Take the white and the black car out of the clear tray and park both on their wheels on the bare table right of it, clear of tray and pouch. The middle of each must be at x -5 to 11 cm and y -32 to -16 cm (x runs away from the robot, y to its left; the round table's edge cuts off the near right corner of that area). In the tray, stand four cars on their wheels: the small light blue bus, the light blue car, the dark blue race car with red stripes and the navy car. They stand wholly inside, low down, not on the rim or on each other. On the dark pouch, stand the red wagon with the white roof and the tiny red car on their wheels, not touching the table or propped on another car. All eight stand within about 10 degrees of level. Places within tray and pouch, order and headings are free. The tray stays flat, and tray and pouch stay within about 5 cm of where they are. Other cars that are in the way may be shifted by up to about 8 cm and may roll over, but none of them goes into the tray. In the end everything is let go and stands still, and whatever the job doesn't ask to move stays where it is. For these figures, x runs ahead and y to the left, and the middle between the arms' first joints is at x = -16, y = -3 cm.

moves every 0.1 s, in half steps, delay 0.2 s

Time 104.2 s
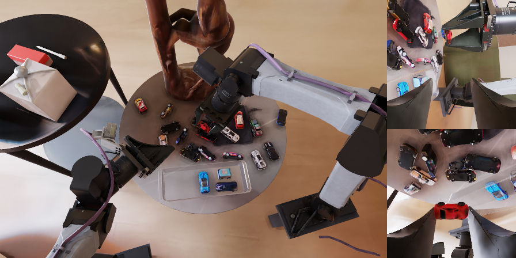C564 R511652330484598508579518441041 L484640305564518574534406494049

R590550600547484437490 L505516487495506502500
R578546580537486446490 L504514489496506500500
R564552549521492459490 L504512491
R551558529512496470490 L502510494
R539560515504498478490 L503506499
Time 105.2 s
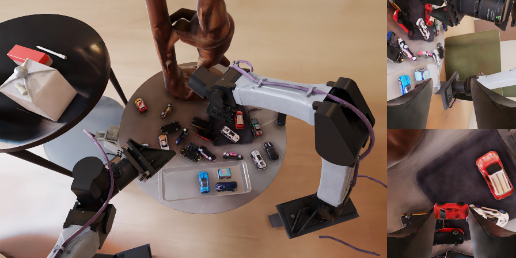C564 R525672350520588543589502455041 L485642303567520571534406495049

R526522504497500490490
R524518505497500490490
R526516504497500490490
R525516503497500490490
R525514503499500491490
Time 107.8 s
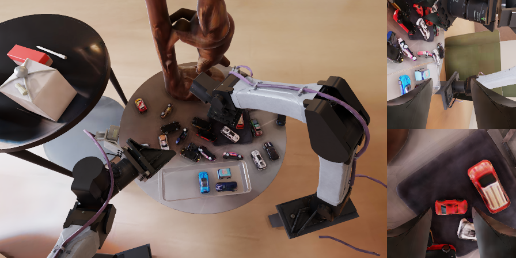C564 R529678350525588542589497455053 L485643303567520571534406495049

R480442512508500507500
R473410513509500510500
R470400516509500510500
R473402513507500509500
R514420508500498506500
R550436505493496506500
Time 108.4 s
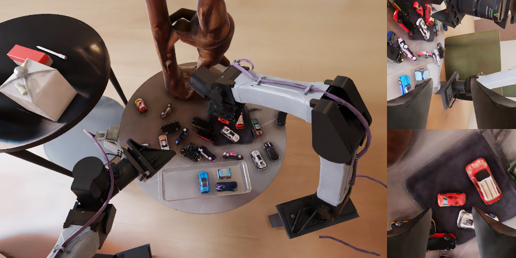C564 R529670350526588541589495455053 L485643303567520571534406495049

R597440504488492508495
R637448496484488507495
R653462488483482506494
R649470488484478509500
R639482486487472510500
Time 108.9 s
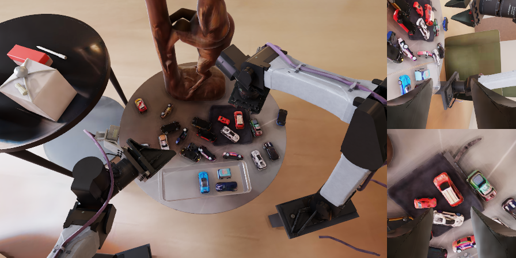C564 R547660351523591534589494454048 L485643303567520571534406495049

R632490488490470509500
R601504488493470508500
R572516492495472507500
R532532495496476505500
R512540498497482503500
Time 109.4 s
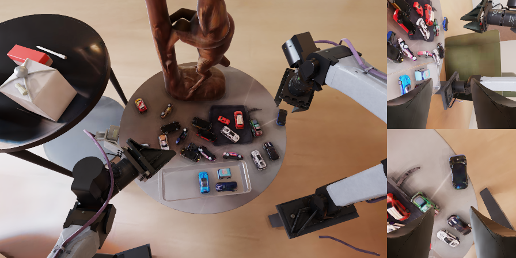C564 R579659350515594530592497462046 L485643303567520571534406495049

R498532499499488504500
R498526499497492501500
R498518499
R497512501
R498510499
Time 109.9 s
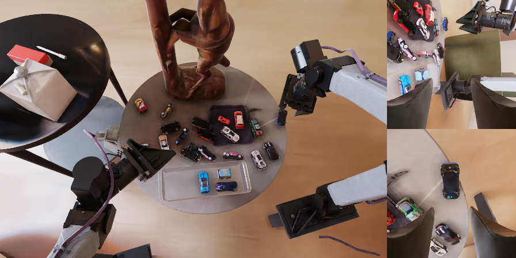C564 R580664350513594531595498468046 L485643303567520571534406495049

R496510499
R496510500
R496510499
R496508499
R498504499
hold
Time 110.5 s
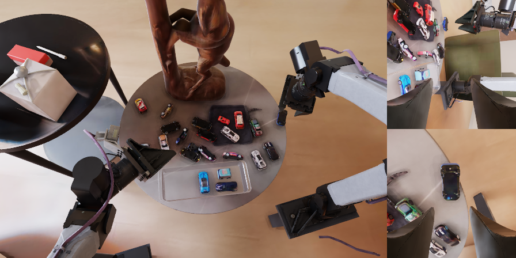C564 R580665350512595530595497469046 L485643303567520571534406495049

hold
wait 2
R501506503
R502512505
R504528506
R505540509
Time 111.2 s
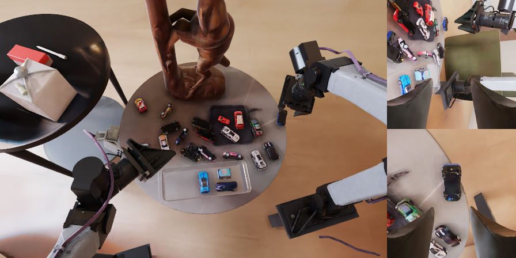C564 R580666351512595530595498470046 L485643303567520571534406495049

R506550507
R507552505
R506546500
R506538500
R504526500
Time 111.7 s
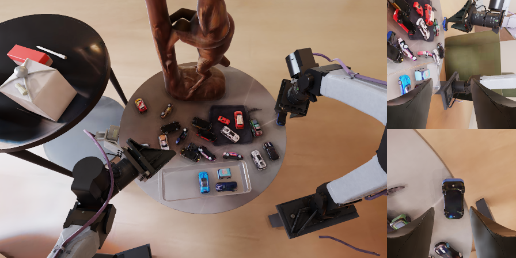C564 R580676353512595530595498470046 L485643303567520571534406495049

R503516499
R503508499
hold
hold
hold
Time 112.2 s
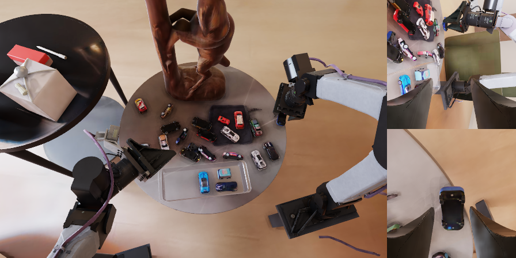C564 R581679353512595530595498470046 L485643303567520571534406495049

R501502498500500500460
R501502498500498500460
R501500498500498500474
R501500498500500500474
R501500498500500500474
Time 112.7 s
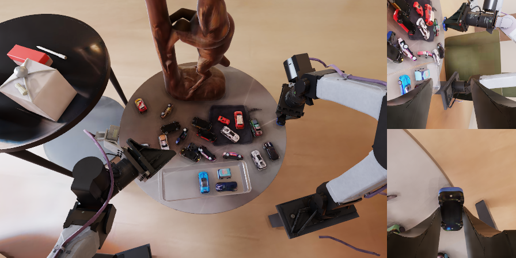C564 R581679354512595530595498470027 L485643303567520571534406495049

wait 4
R500490506502500501490 L504502501509506506500
R497478512506500502490 L507502503517512511500
R496446522509500504490 L518504503540528524516
R495414530514500503490 L527504502557542535516
R492396538514500503490 L533504498572552541522
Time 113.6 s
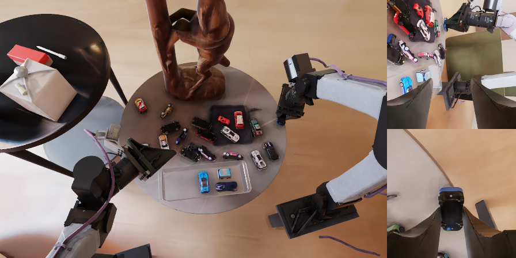C564 R581679353511595529595498470027 L485643304568519571536407490052

R488386547516500504490 L537496499584556544513
R470406527519502516490 L539494498593558543516
R452428507522504530490 L539496498597558543509
R416434478532506556490 L538498496597556538506
R388444451536506577490 L539496494598556535500
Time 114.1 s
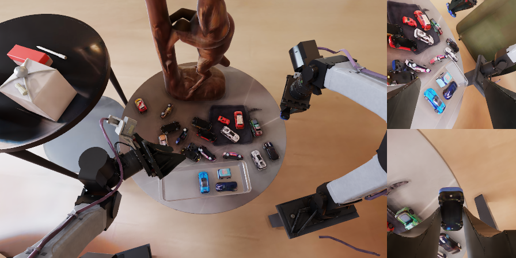C564 R580667354509595530596500470027 L490645306582509556546432443083

R371450430530502592490 L543496495584548527500
R359450423523496599490 L546496497571540522500
R354450417512486601490 L552494504549528513500
R355450410503478602490 L556492509534518507500
R355448404494466601490 L549492511520510504500
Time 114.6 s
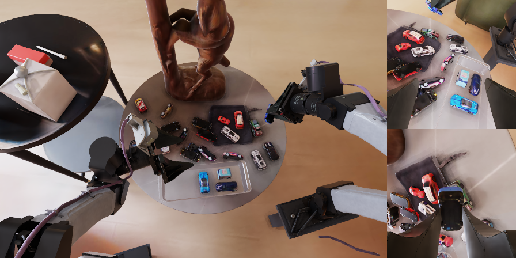C564 R562660345468577555582552476027 L496646307594503534534476409086

R360448397487458598490 L537492515514504501500
R364448392478448588490 L521492517511500500500
R370454388470440581490 L514492514508500501500
R378464389465434568490 L508492512508500501500
R386474391458430557490 L509490510508502501500
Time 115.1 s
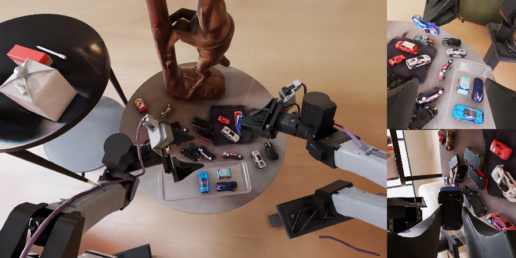C564 R535651332418534546538593500027 L503646307596503529529484406086

R413482410461440538490 L510492508508502501500
R439488431463452522490 L508492507507502498500
R463480464476472512490 L507496505
R474474485487484510490 L503498503
R481470499496490509490
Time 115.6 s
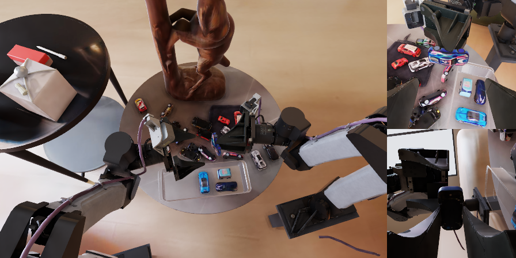C564 R516649314401509508508599491027 L504645308596502528528487405086

R482474502500492506490
R481476503502494505490
R483476504502494505490
R488482504502496505490
R494490500
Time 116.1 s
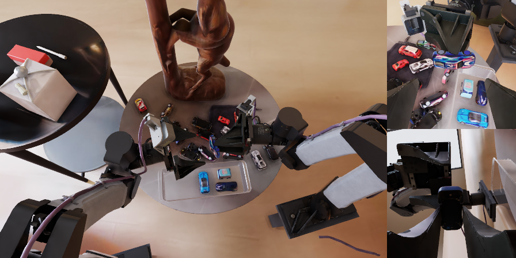C564 R515647314400507505506599490027 L504645308596501528528487405086

R496496499
hold
hold
hold
hold
